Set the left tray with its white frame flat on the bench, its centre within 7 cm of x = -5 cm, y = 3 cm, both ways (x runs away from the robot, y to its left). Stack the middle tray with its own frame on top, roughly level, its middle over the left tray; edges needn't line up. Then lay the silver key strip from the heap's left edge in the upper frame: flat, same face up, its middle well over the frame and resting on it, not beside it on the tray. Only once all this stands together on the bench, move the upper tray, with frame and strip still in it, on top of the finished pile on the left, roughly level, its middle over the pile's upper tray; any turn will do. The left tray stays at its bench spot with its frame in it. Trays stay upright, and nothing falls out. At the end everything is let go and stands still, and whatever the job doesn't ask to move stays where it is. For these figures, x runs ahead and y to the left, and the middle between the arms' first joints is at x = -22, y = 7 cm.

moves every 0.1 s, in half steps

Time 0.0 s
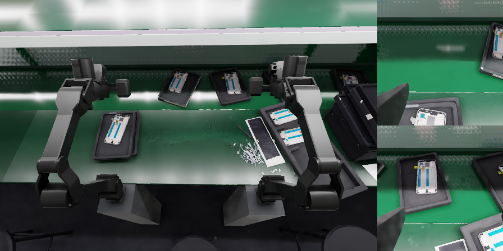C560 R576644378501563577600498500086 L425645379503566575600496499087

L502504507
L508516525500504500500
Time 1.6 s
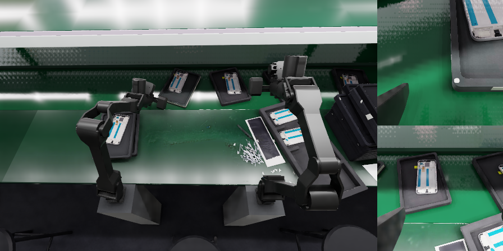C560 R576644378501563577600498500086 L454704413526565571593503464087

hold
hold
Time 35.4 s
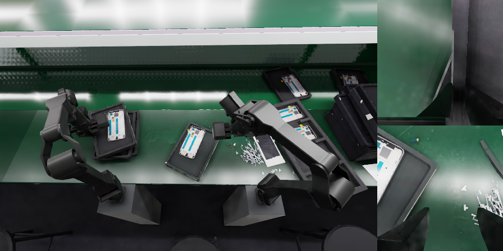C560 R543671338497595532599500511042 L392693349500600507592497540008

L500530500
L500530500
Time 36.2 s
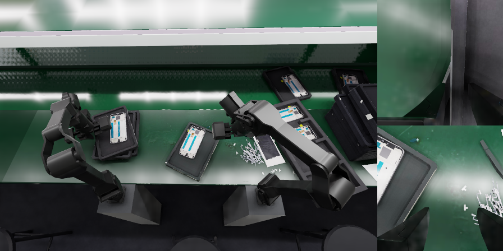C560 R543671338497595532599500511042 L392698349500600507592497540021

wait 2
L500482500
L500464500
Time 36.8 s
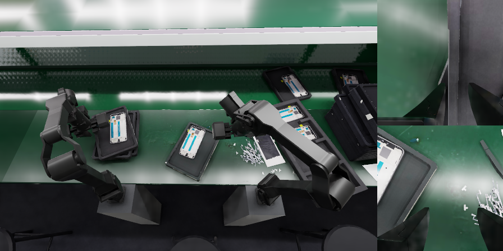C560 R543671338497595532599500511042 L393689349498599510592497540021

L522396510518500509505
L526396512518498509505
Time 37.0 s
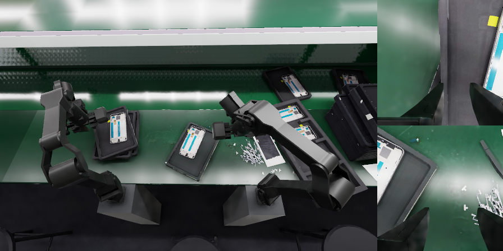C560 R543671338497595532599500511042 L396678350496599516592497539025

L517438508511500505500
L505480503
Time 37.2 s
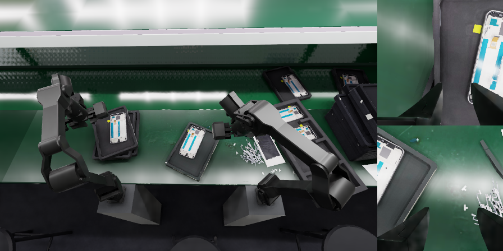C560 R543671338497595532599500511042 L397673351494598520592497540026

L500502498
hold
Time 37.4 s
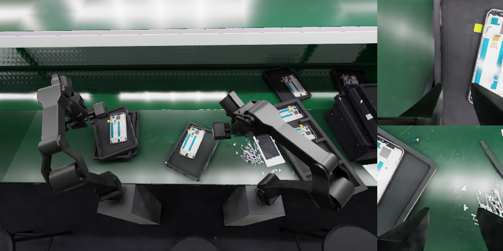C560 R543671338497595532599500511042 L397673351494598520592497540026

hold
hold
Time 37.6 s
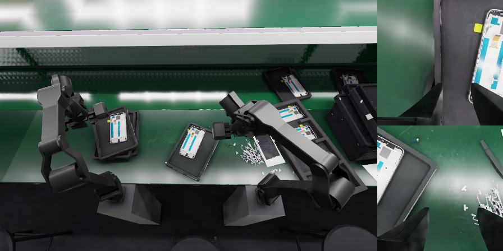C560 R543671338497595532599500511042 L397673351494598520592497540026

hold
hold
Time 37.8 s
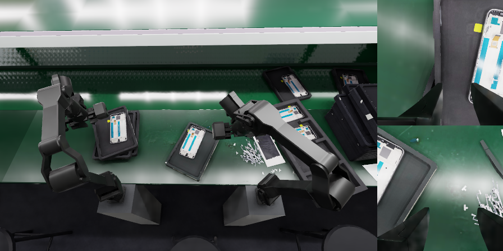C560 R543671338497595532599500511042 L397673351494598520592497540026

hold
hold
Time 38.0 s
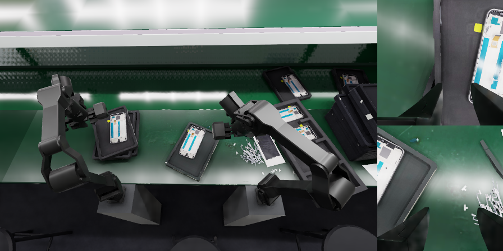C560 R543671338497595532599500511042 L397673351494598520592497540026

hold
hold
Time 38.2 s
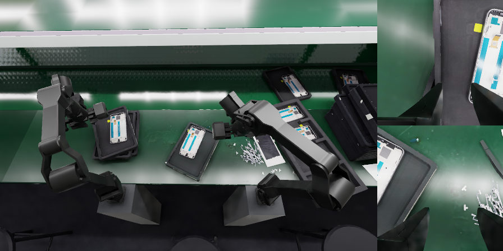C560 R543671338497595532599500511042 L397673351494598520592497540026

hold
hold
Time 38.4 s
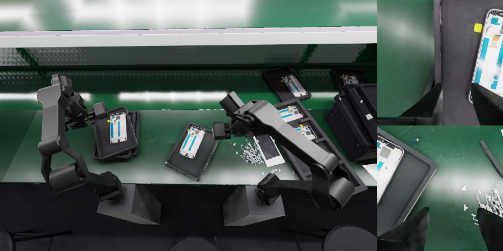C560 R543671338497595532599500511042 L397673351494598520592497540026

done
